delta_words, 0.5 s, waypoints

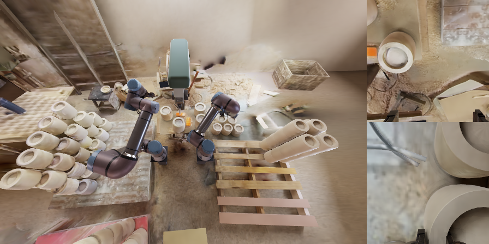R 534 1397 936, -1 100 0, 1 0 -100, 25. L -314 784 719, -3 88 48, -100 -2 -2, 88. Camera 1534, 0 86 51, 100 0 0

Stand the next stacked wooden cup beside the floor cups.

R right 2 down 5 near 4 tipaway 0 close 25
